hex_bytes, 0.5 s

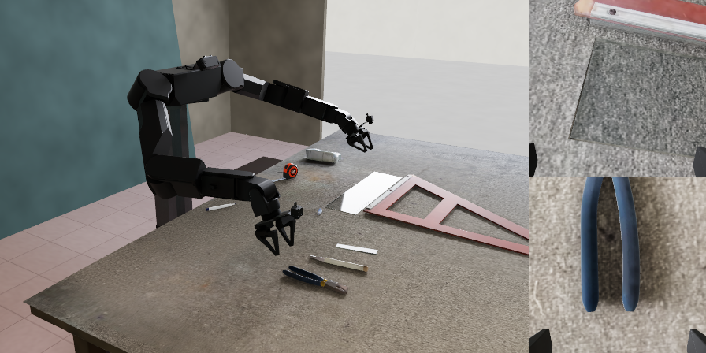R 53 708 1355, 35 90 -27, -59 -2 -81, 70. L 444 672 2197, 61 68 -42, -46 -13 -88, 86. Camera 791, 0 34 94, 100 0 0

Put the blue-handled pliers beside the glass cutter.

7757F86F38058127F44DE800800800800800800253
